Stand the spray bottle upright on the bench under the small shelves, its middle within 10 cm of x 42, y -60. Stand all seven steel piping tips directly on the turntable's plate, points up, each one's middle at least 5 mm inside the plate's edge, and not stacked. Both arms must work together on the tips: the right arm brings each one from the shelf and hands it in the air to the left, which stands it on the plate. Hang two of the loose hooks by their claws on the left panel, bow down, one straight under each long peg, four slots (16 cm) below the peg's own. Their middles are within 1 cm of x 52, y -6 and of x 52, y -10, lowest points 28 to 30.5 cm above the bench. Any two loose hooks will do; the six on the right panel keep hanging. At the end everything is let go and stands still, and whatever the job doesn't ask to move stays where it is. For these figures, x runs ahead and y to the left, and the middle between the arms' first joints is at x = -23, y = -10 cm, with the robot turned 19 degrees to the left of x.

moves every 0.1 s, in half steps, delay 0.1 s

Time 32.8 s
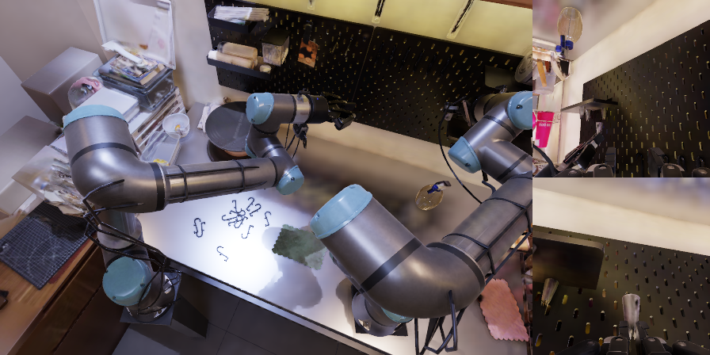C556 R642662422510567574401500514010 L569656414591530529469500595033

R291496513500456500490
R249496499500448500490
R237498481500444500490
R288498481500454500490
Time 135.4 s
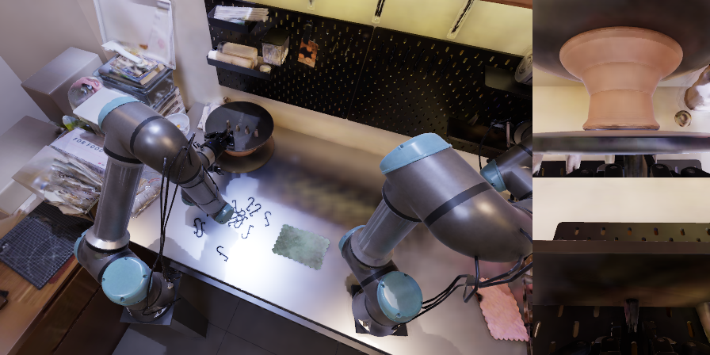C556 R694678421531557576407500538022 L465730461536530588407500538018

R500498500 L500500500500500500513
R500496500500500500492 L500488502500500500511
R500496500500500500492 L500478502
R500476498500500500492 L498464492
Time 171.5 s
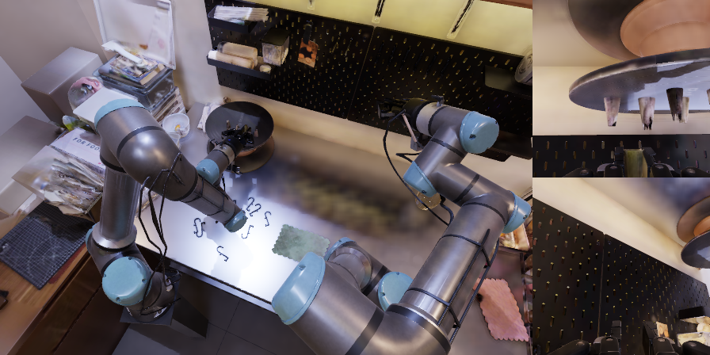C556 R587652418473548583405500469023 L484717453536529588407500538019

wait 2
L502510500
L502520500
L502530500
L502538500
L502542502
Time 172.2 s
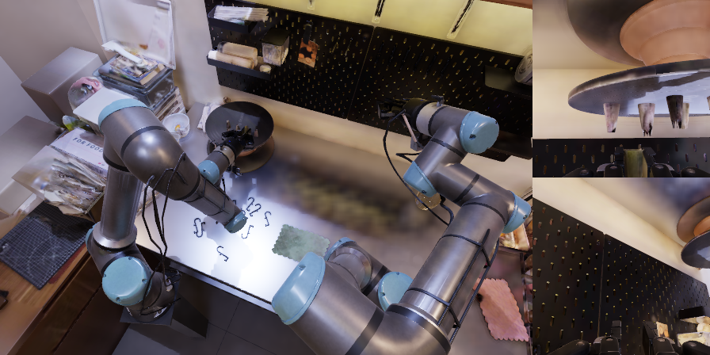C556 R587652418473548583405500469023 L484719453536529588407500538019

L502544502
L502544502
L502544500
L502536500
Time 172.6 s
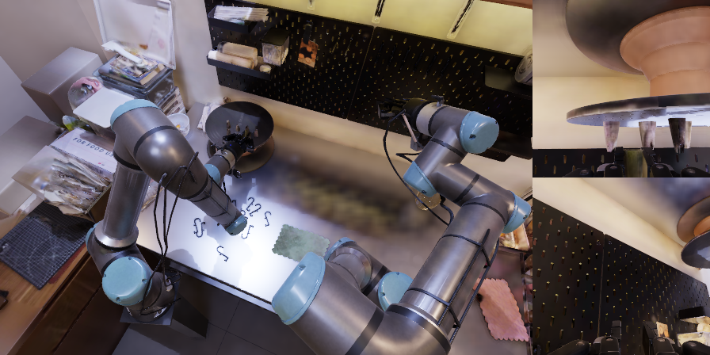C556 R587652418473548583405500469023 L484725453536529588407500538019

L502530500
L502522500
L502518500
L502512500
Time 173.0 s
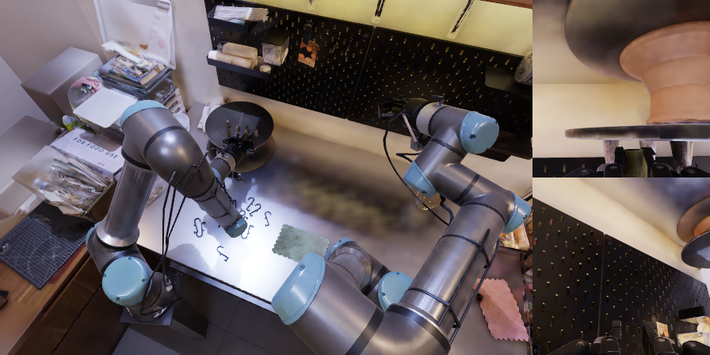C556 R587652418473548583405500469023 L484729453536529588407500538019

L502508500
R500500500511480465500 L502504500500500500514
R500500500522458428500 L502502500500500500508
R500500500534438393500 L502500500500500500508
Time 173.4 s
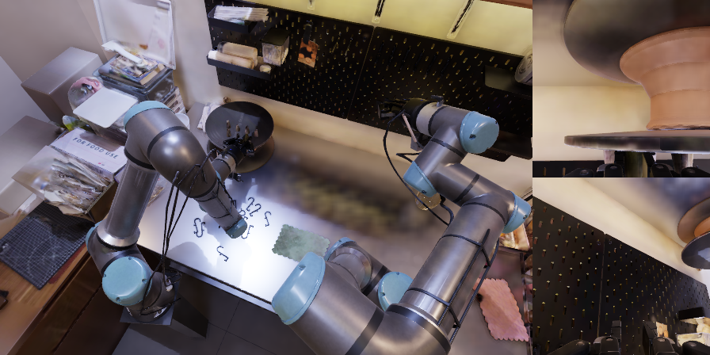C556 R587652418473548583406504467023 L484730453536529588407500538019

R500500500542426371500 L502498500500500500508
R500500500546418360500 L502486500500500500507
R500500500545418356500 L500476500
R500500500535434389500 L500476500
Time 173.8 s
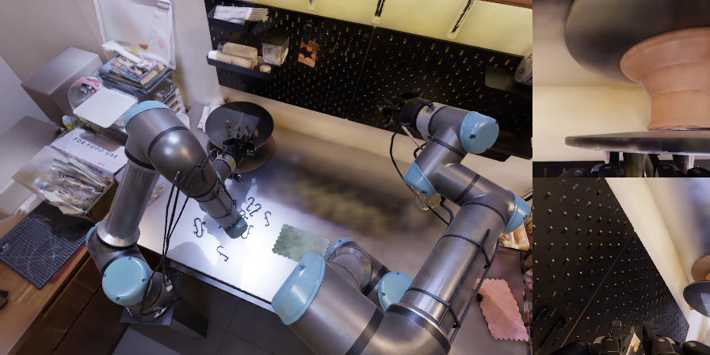C556 R587652418473548583432552448023 L484730453536529588407500538026

R500500500531442400500 L497470496
R500500500527450413500 L494472491
R500498500527454419500 L493470487
R500498500524458426500 L493472487
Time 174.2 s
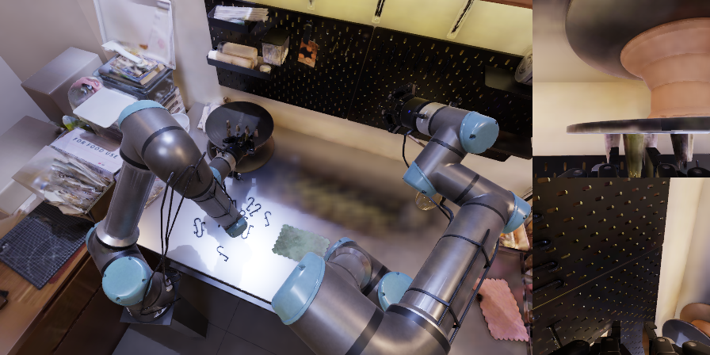C556 R587653418473549583477580445023 L484727453536529588407500538027

R500498500523460430500 L493472487
R500500500520462437500 L493474487
R500500500519466441500 L493476487
R500502500516468448500 L493478487
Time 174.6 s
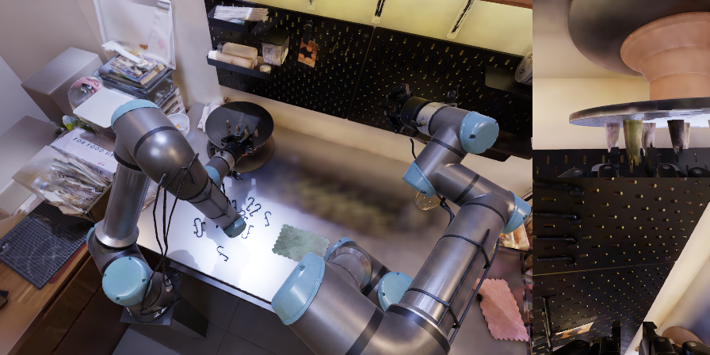C556 R587652418473548583511587453023 L484724451536529588407500538027

R500500500515472452500 L494480489
R500500500514474456500 L494482491
R500500500511478465500 L496484493
R500500500512482467500 L496486493
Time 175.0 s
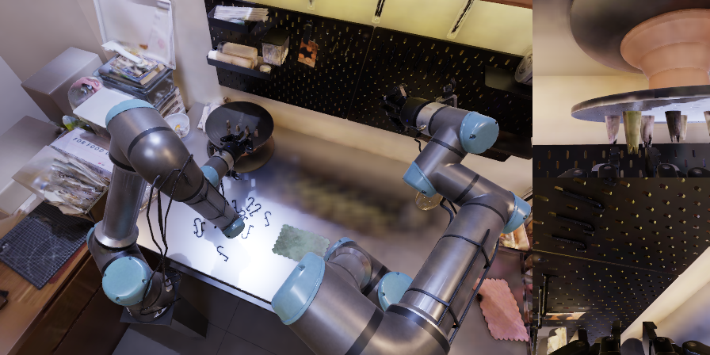C556 R587652418473549583534586461023 L483722450536529588407500538027

R500500500511482471500 L496486493
R500500500509484472500 L496488493
R500500500509486474500 L496488493
R500500500507486476500 L497488495
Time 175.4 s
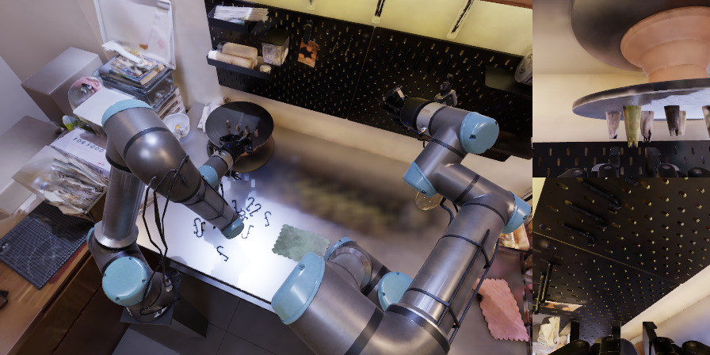C556 R587652418473548583547582468023 L483720449536529588407500538027

R500500500508488478500 L495490495
R500500500506488480500 L495490495
R500500500506488480500 L495490495
R500500500506488480500 L497490495
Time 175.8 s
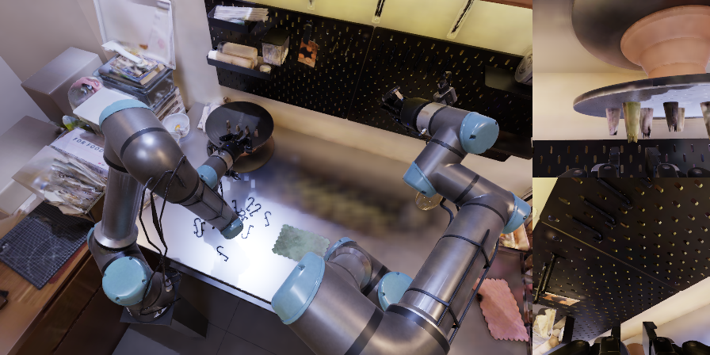C556 R587652418473548583557578473023 L483719449536529588407500538027

R500500500506488480500 L497490495
R500500500506488480500 L497490495
R500500500506488480500 L497492495
R500500500506490480500 L497492495
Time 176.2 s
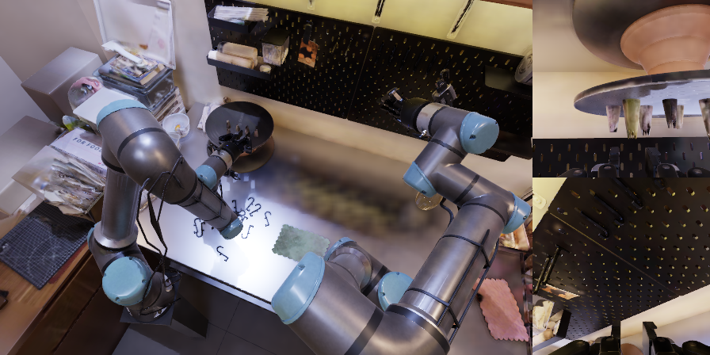C556 R587652418473548583564574478023 L482718448536529588407500538027

R500498500506490480500 L497492496
R500498500505492485500 L497492496
R500500500504494489500 L497494496
R500500500503496493500 L498494498
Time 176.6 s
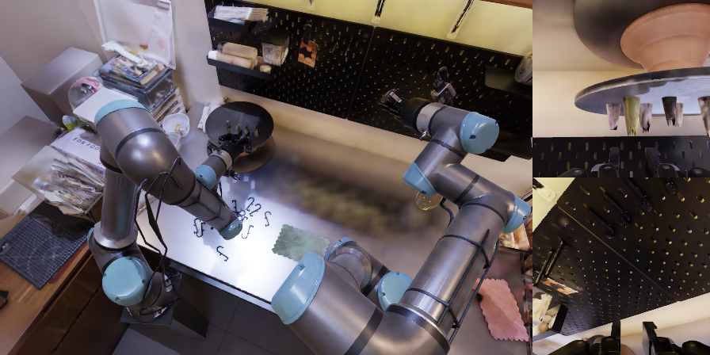C556 R588652418473549583570569482023 L482718448536529588407500538027

L498496498
L498496498
hold
hold
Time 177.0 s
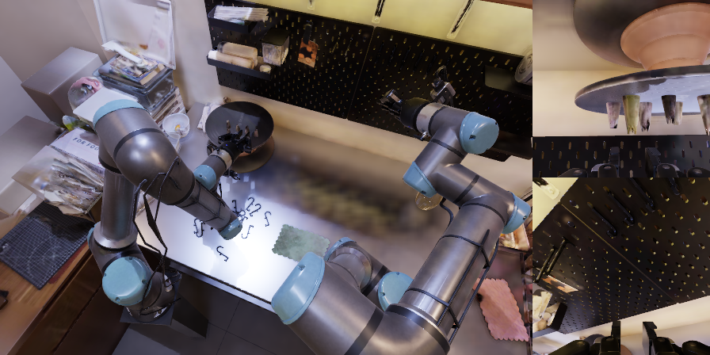C556 R587652418473548583572568484023 L482717448536529588407500538027

hold
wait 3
R496506501
R484526503493500497500
R468554504489502496500
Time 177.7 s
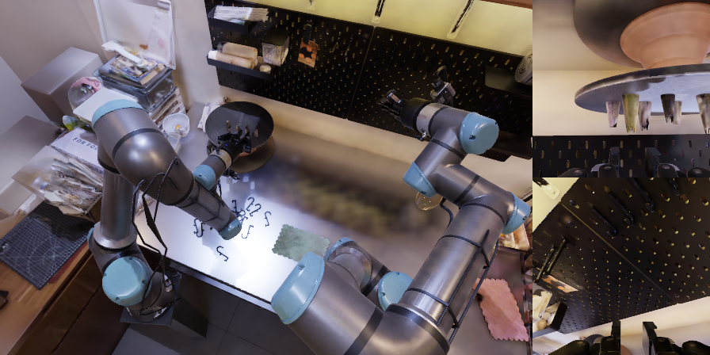C556 R587653418473548583572567484023 L482717447536529588407500538027

R448586506484504491500
R430616506480506490500
R411636504479510486500
R397644496480514484500
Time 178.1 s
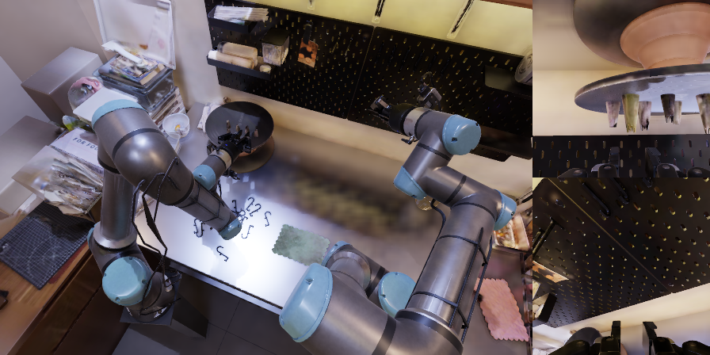C556 R582661419476554581574564479023 L482717447536529588407500538027

R387644486486518482500
R382636473493522483500
R382620458499524486500
R387602447506524489500
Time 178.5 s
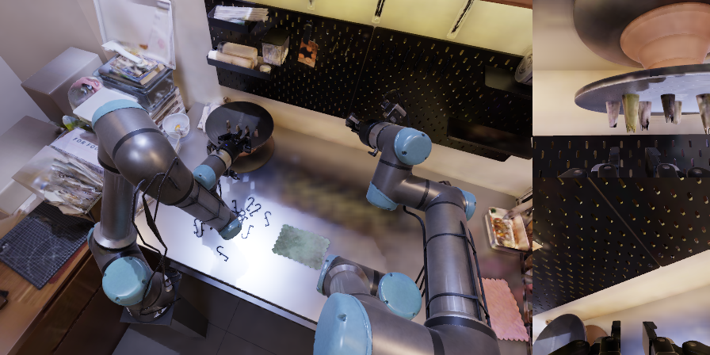C556 R569678418486561578577557470023 L482717447536529588407500538027

R398582439511524492500
R412564436515522495500
R429546441516518497500
R449532451512514500500
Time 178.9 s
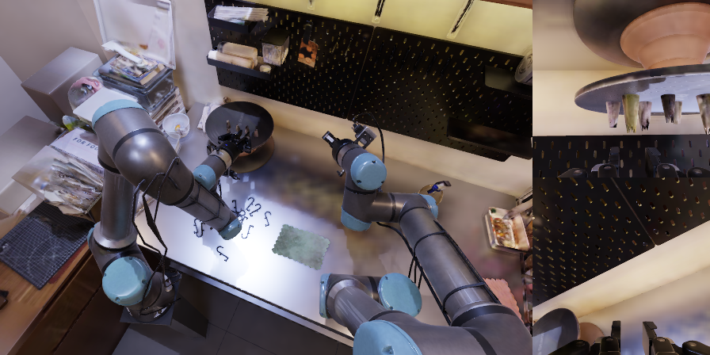C556 R557689411496558581576555464023 L482717447536529588407500538027

R467520466508508500500
R482512479504504501500
R490508490
R495504495
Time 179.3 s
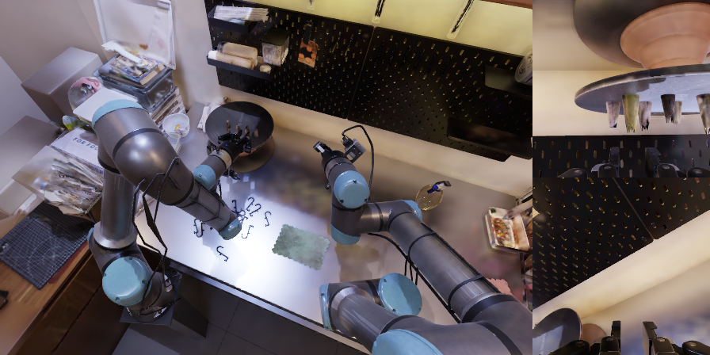C556 R552692406500554584574556464023 L482717447536529588407500538027

R498504498
hold
hold
L493482475488500502500
L486464448474502503500
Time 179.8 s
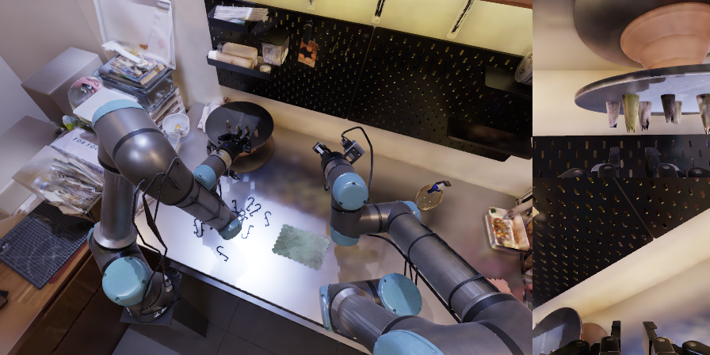C556 R551692406500554584574557464023 L482717447536530588407500538027

L478446423462504505500
L473434404454504505500
L476448421464504505500
L480464443474502503500
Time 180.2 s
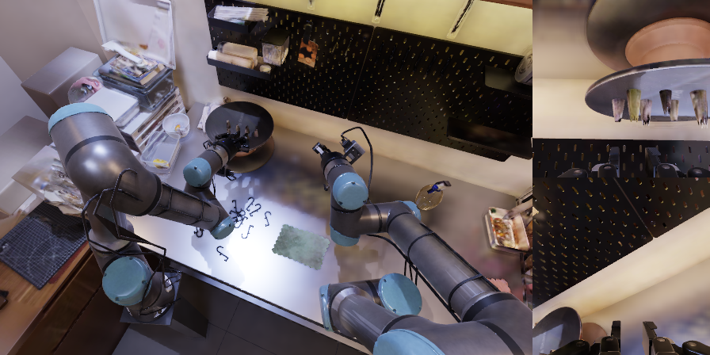C556 R551692406500554584574557464023 L480711440537541583408503539027

L487480464486502501500
L492490481492500502500
L496496491
L499498494
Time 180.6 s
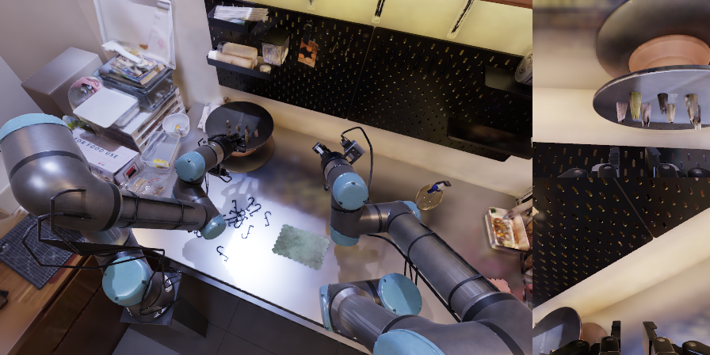C556 R551692406500554584574557464023 L478708435537549579408506539027

hold
hold
hold
hold
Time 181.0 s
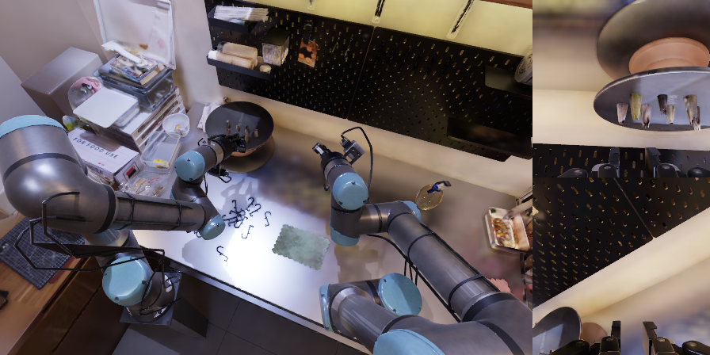C556 R551692406500555584574557463023 L478708434536550579408506539027

L502504502
L504516501494500501500
L510532498484500501500
L515554495474498503500
L516572491462496505500
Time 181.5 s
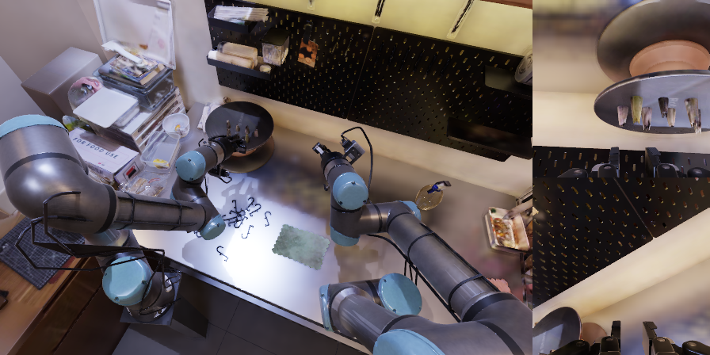C556 R551692406500555584574557463023 L479709434536551578408506539027

L517592484453494507500
L513606475443490509500
L507616464435486511500
L497620454429480512500
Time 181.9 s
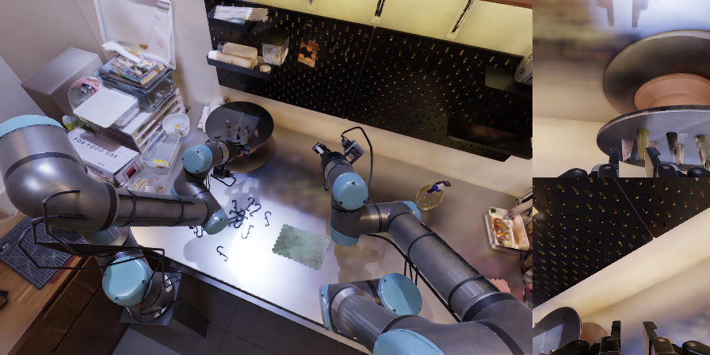C556 R551692406500555584574557463023 L481719432533566568407510535027

L486620442425476515500
L476614429422470518500
L467604419422466520500
L460590410422464520500
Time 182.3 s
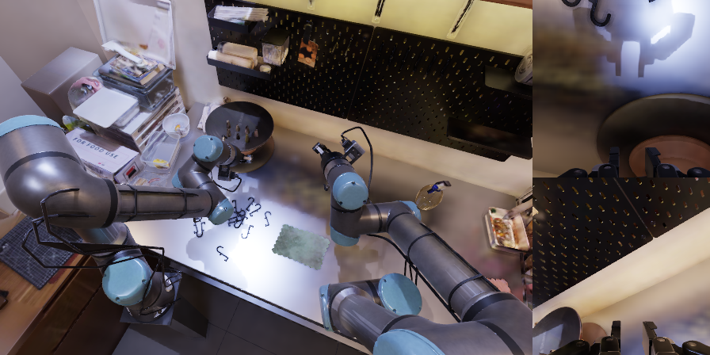C556 R551692406500555584574557463023 L480734426523585547404514523027

L453576405427462521500
L451560406433462522500
L451544410439462520500
L455530419449466518500
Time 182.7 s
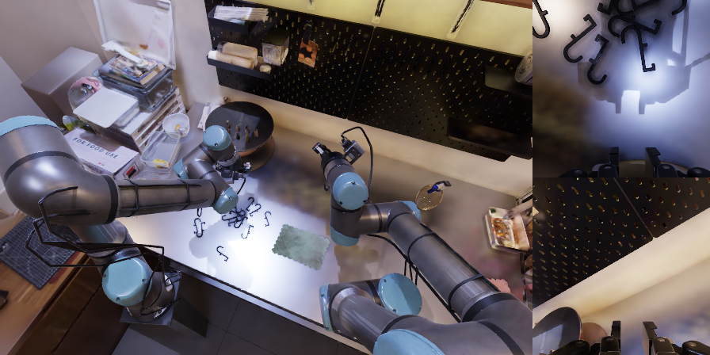C556 R551692406500554584574557464023 L475744415510597522401509504027

L462520432458470516500
L472512451470478512500
L481506467479486508500
L490504482489492504500
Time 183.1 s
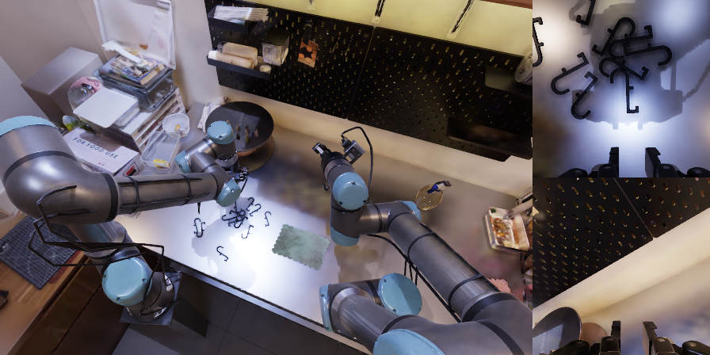C556 R551692406500554584574557464023 L470747406501600504400502491027

L496502491494496501500
hold
hold
hold
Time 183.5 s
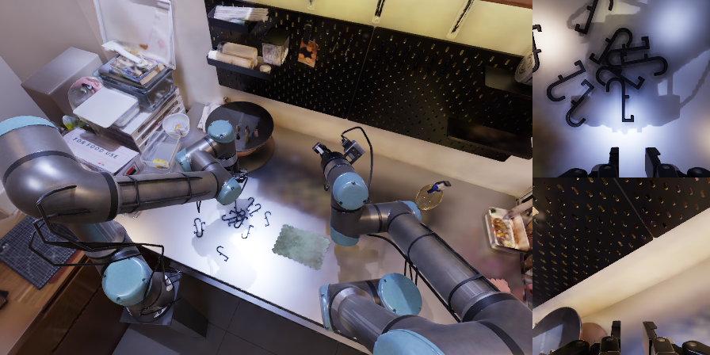C556 R551692406500554584574557464023 L469747404500600500401500488027

hold
L503522495
L506566478498498500500
L508606460
L507614452500496502500
L504592460
L502560471
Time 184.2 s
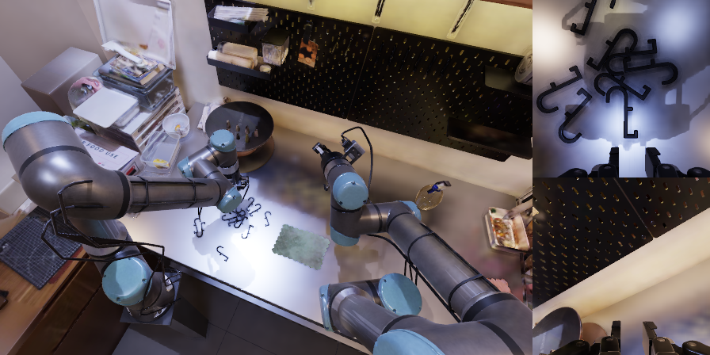C556 R551692406500554584574557464023 L470757401500600500401500487027

L499534484
L500516492
L499508496
L500504498
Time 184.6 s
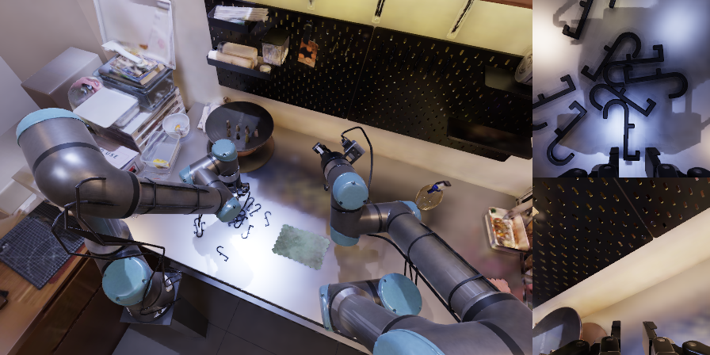C556 R551692406500554584574557464023 L470762398500600500401500486027

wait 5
L500500500
L500502500
L500504500
L500506500
L500506500
L500506500
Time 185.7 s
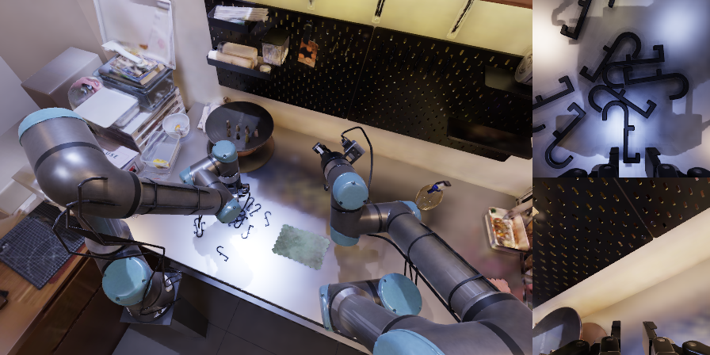C556 R551692406500554584574557464023 L470763398500600500401500486027

L498506500
L498506500
L498506500
L500504500
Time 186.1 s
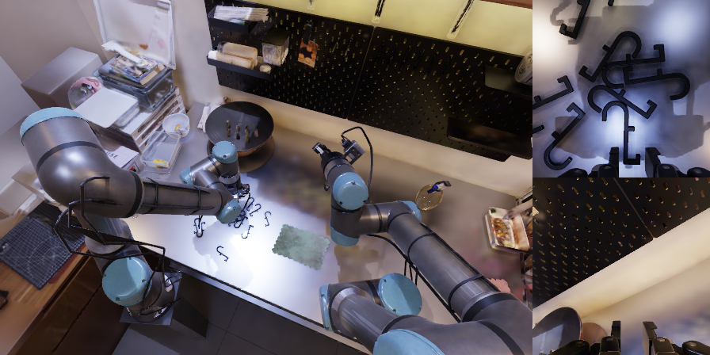C556 R551692406500554584574557464023 L470764398500600500401500486027

L500504500
L500504500
L500504500
L500506500
L500504500
